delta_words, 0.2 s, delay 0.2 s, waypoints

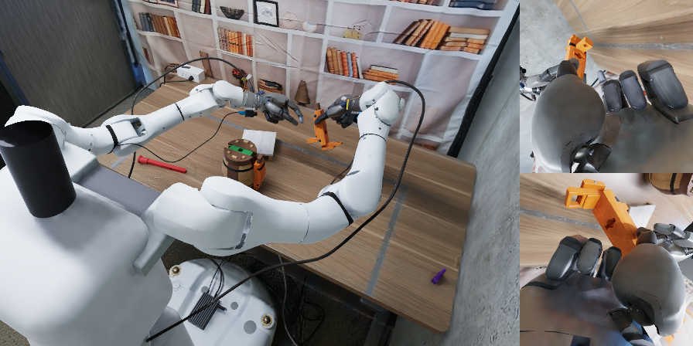R 208 719 904, -62 78 -5, -48 -43 -76, 40, tips -64 -139 233, -63 -194 232, -28 -136 138, -7 -141 132, 7 -152 120. L 132 745 932, 61 46 -64, 45 47 76, 41, tips -68 142 221, -68 195 222, -32 148 125, -15 158 120, 5 162 111. Camera 965, 0 73 68, 100 0 0

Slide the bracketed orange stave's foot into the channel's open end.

R left 5 up 7 away 7 tipaway 1 tipleft 1 close 40t500500500i500501500 L right 5 up 3 tipaway 1 open 1m500500500l500500500
